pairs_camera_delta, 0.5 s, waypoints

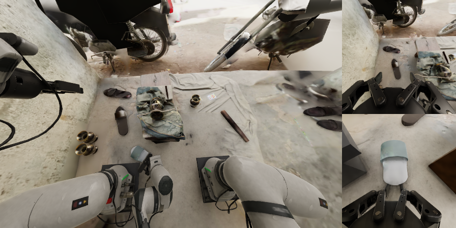R -159 366 739, -39 14 91, 54 -76 35, 40. L -385 -86 365, -7 -9 99, 100 -3 7, 89. Camera 864, 5 -41 -91

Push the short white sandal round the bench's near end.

R: position x=-3 y=-6 z=-1 rotation rx=+2.2 ry=-1.2 rz=+1.1 grip=-1
